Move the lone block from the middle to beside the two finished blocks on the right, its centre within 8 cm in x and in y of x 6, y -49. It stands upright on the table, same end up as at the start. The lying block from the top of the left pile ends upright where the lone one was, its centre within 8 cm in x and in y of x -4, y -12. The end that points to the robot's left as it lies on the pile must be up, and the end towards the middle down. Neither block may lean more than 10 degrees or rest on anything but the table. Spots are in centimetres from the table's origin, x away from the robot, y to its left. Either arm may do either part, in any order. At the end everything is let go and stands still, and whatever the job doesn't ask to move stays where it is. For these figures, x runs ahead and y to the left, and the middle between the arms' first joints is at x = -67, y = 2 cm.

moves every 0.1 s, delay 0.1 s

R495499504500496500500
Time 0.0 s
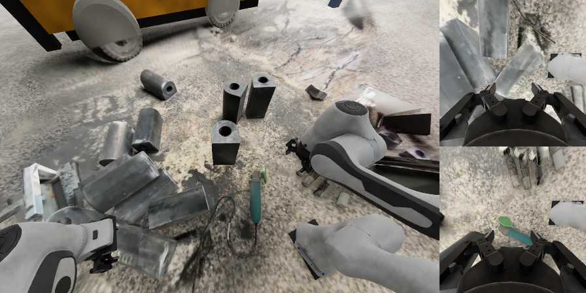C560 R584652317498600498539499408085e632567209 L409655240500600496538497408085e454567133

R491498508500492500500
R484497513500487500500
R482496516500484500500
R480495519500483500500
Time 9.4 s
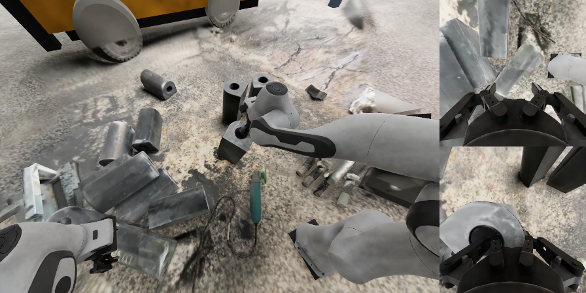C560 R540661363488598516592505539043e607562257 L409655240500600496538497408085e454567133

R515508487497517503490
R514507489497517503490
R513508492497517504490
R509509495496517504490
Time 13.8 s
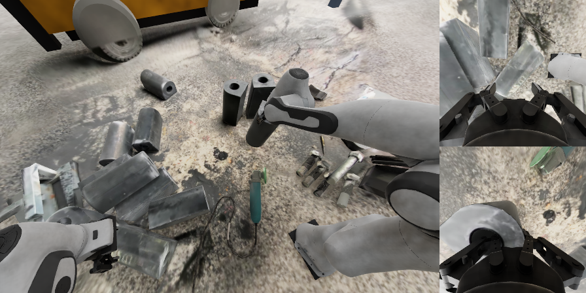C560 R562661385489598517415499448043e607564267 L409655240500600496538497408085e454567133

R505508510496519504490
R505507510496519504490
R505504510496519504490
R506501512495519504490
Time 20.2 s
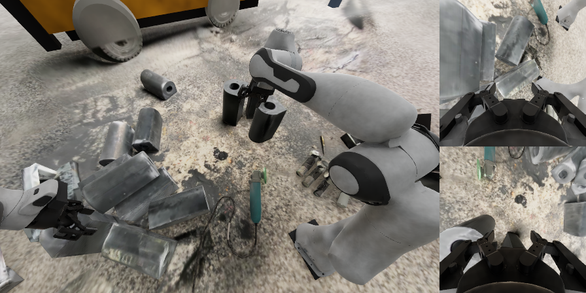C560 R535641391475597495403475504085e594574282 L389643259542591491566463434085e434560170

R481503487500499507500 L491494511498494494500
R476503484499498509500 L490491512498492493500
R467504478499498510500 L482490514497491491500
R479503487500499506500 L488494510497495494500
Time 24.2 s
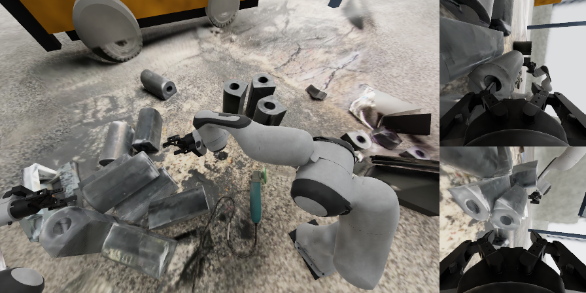C560 R431666338408532478469405495085e568591283 L340667285585524546518403517085e379604205

R480502498500500504500 L500505500500498498500
R483500499500500503500 L500497502
R481504496 L500498502
R484506497500500502500
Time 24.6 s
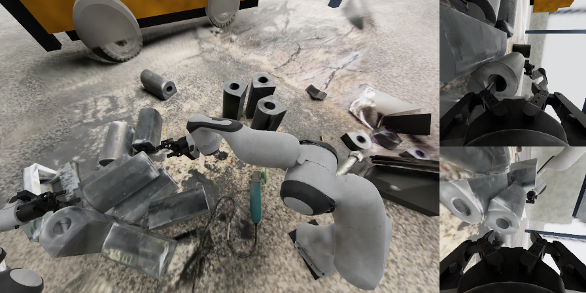C560 R425667336407529477472404494085e564596284 L340668285585522548516403517085e378605204

R488501499
R491500500
R491502500500500502500
R491501499
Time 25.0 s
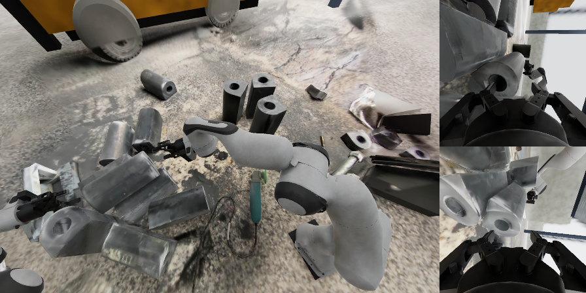C560 R421668336407527477473404494085e561600284 L340668285585522548516403518085e378605204

R491501499
R492501499
R493500499
R496500500
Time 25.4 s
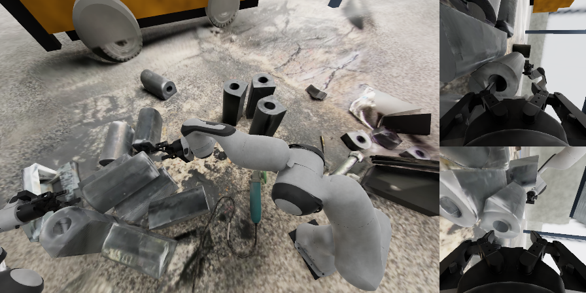C560 R418668335406526477474403494085e559603284 L340668285585522548516403517085e378605204

hold
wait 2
R492500497 L507501500
R485500493500501500500 L513503501501501499500
R477502490501502499492 L520505504501502499491
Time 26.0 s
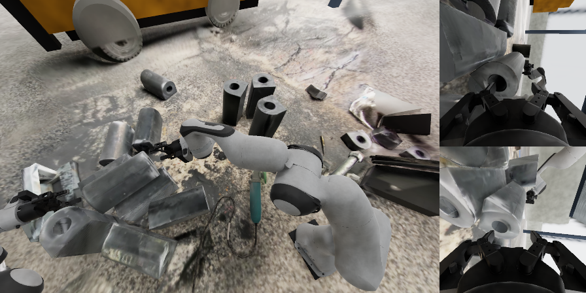C560 R416668334406526477475403494085e558604284 L341668285585522547515403517085e379604205

R477502491501502499492 L519506507501501500491
R480502494 L516505506500500501494
R490502499 L509502502
R492503500500500500492 L507502501500500501492
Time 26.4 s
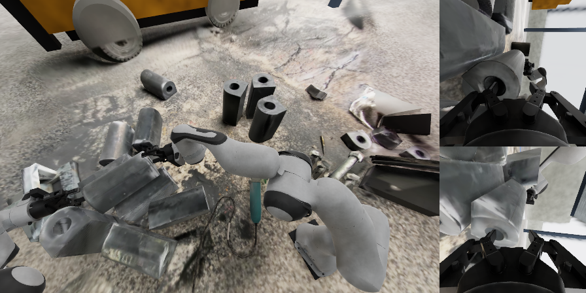C560 R408669331406527479474404494077e554609282 L348670288586520547514402516076e381602206

R491502498500500500492 L507503502500500501492
R489503497500500499495 L509503503500500501495
R490503498 L507502503
R492502499 L505501502
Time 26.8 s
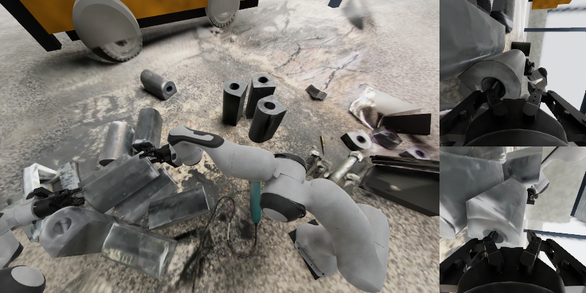C560 R404670330406527479474404495068e551614281 L351671289586521546515402516068e383600207

R493502499 L505502502
R493503499 L507502503
R493502499 L506502502
R496500500 L503501501
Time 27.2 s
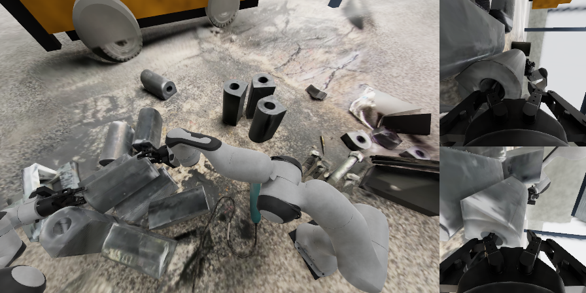C560 R402671329406527479474404495068e550616281 L352671290586521546515402516068e384599207

hold
hold
hold
hold
R500500499501500500460 L501500499500500500460
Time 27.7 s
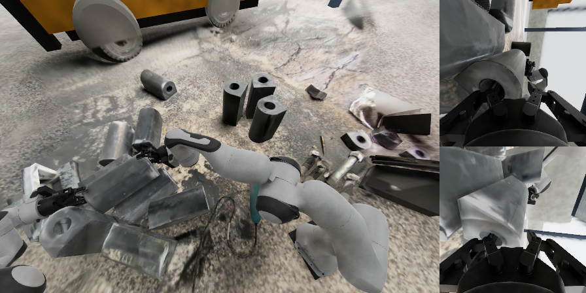C560 R401671330406527479474404494068e550618281 L353671290586521547515402516068e384599207

R500500499501500500460 L501500499500500500460
R500500500500500500460 L500500500500500500460
R499498499500500501460 L500500500500500500460
R499497498500500501460 L500499501500501500460
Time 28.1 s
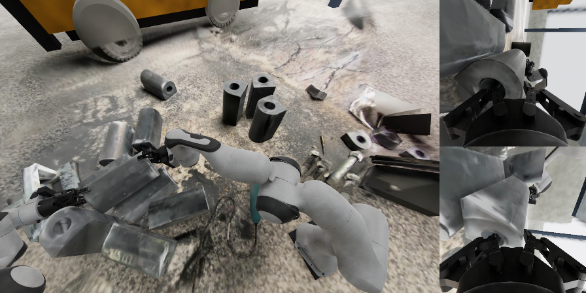C560 R401672330406528479473404494052e550617281 L353671290586520547514402516046e384599207

R499497498500500501460 L500500501500501501460
R499497499500500500460 L500500501500501501460
R499497499 L500500501500500501460
R499497498
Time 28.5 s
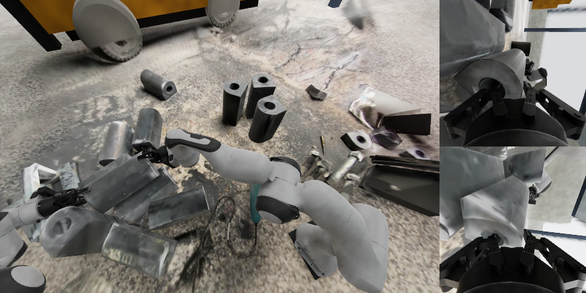C560 R401672330406527480473404494052e550617281 L353671290586520546514402516046e384599207

R499497498
R499497499
R499497499
R499494498 L500497501
R499490498499500501490 L500495501
R499487498 L500492501
R499483499 L500490501
R499481498 L500487501
R499478499498500502490 L499485501
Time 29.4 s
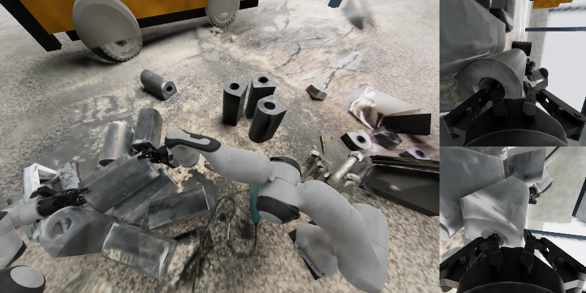C560 R401672330406528480473404493052e550617281 L353671290586522546516403517046e384598207

R499475499498500502490 L499482501
R498472499498500503490 L500480500
R497470499499500503490 L500480499
R496469500499500503490 L500479499
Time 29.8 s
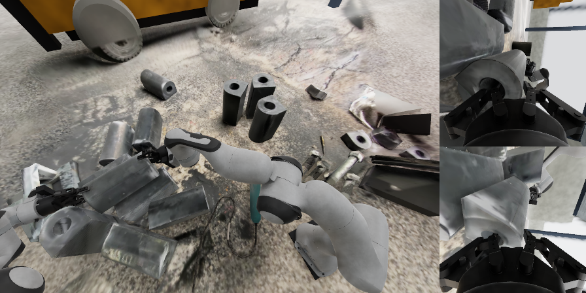C560 R402670329406528480472404494052e550615280 L353669290586523546517403516046e385597207

R496470500499500503490 L500479499
R496470500499500503490 L500479499
R496473499499500503490 L500482499
R496476499499500503490 L500484499
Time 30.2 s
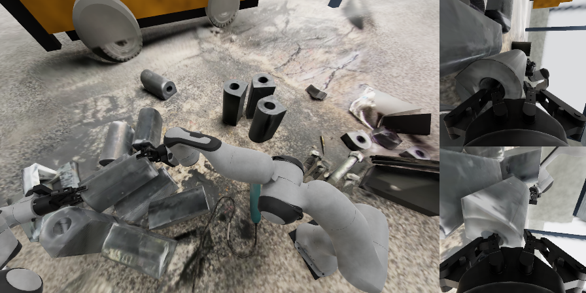C560 R402667330406528480472404494052e550614280 L353667291586523546517403516046e385596206

R497478499499500503490 L500486499
R496478499499500503490 L500486499
R496478499499500503490 L500486499
R496478499499500503490 L500487499
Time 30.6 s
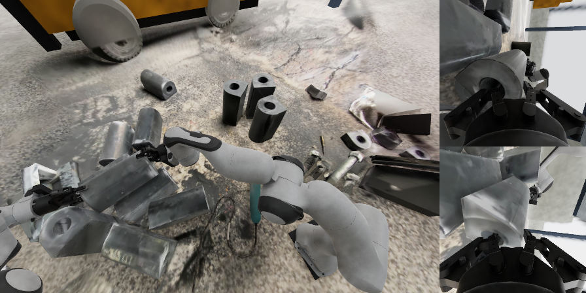C560 R402667330406528480472404494052e550614280 L353667291586523546517403517046e386596206

R496478499498500503490 L500487499
R496478499498500503490 L500487499
R499478501499500503490 L502486501
R502477502499500503490 L504486503
R508476506499501503490 L509485508501501498490
R512475510499501504490 L513486511
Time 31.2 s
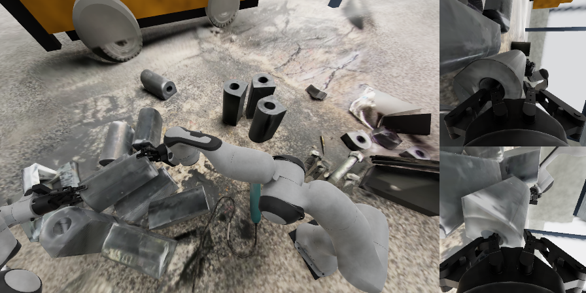C560 R403668330406529480471404494052e551613280 L354666291586523546516403517044e386596206

R500500500500500500490 L500500500500500500460
R500500500 L500500500500500500460
R490502493 L492502492500500500460
R492499495 L490497491
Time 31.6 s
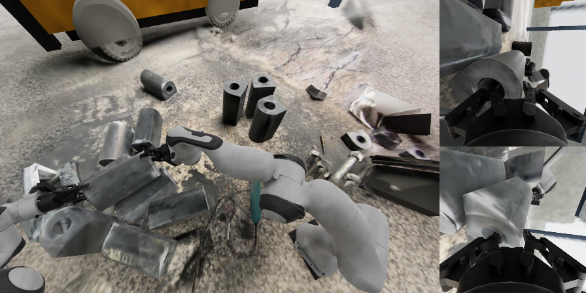C560 R404670331407530480471405493051e551613281 L355668293586524546518403517044e386596207

R491499493 L489494489
R490499491 L488494487
R492499492 L491492489
R495498494 L494491493
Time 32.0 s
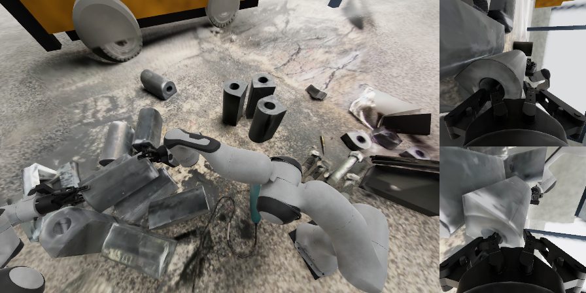C560 R402671330407530481471405493051e550616280 L353670291586525545518403518045e385597207

R497497494 L496490494
R498497494 L496490494
R498497495 L497490495
R499497496 L498490496
R499497497 L498490496
R499497498 L495492493
R498493498498499501490 L495488493
R497489497498500502490 L495484492501500498490
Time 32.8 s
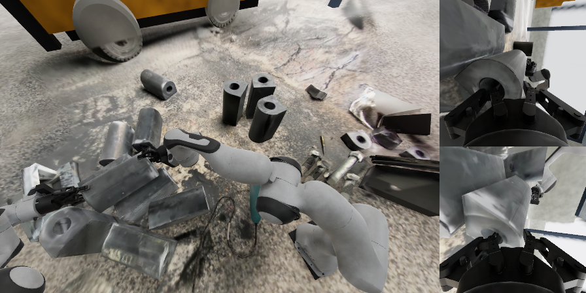C560 R402671330407530481471405493050e550617280 L352670291586525545518403518045e385598207

R497486497498500503490 L495482492
R497483497497500504490 L495481492502500497490
R497480497496500504490 L495480492502499496490
R497477497496500504490 L495479493503499496490
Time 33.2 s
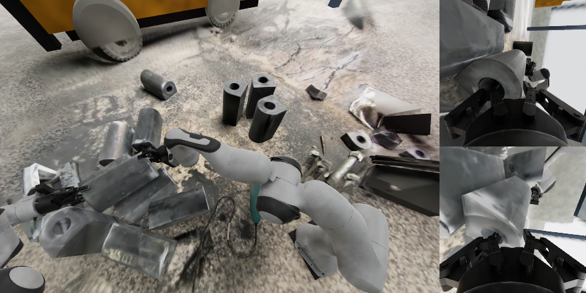C560 R402671330406529480472404494050e550617280 L353669291586524545518403517044e385598207

R497474498497500504490 L494479493502499496490
R500500500500500500490 L500500500500500500490
R500500500 L500500500
R500504500 L500500501
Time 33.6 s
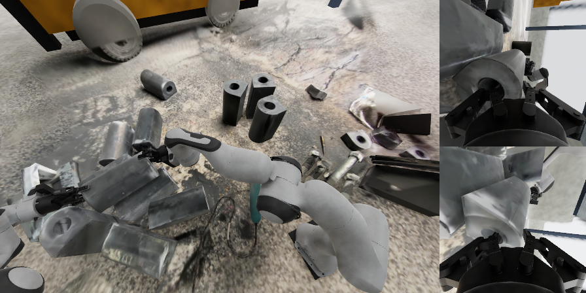C560 R402671331406529480472404495050e550616281 L353669292586523545517403517044e384598207

R500503499 L500505500
R500502499 L500504500
R500500499 L500504500
R499497499 L500503500
R500495499 L500502500
R500493499 L500501500
R500490499 L500500500
R500488499 L500498500
R499486499 L500497500
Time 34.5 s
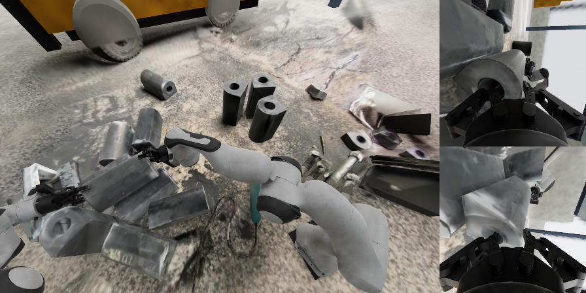C560 R402671331406529481471404494050e550616281 L353669291586523545517403516044e385598207

R499484499499500502490 L500495500
R499482499 L500494500
R499480499 L500493500
R499479499 L500492500
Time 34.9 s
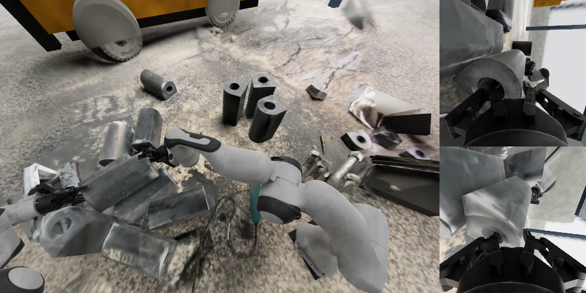C560 R402671331406530481471405494050e550616280 L353669292586524545518403516044e385598207

R498478499 L500491499
R498477499 L500490499
R498476499 L499489500
R497475500 L499488500
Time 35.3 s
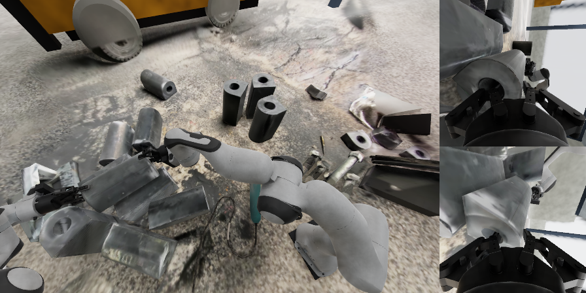C560 R403671330407530481470405494050e550615280 L353668292586524545518403517044e385597207

R497474500 L499487500
R497474500 L499487499
R497475500 L499488499
R497476500 L499489499
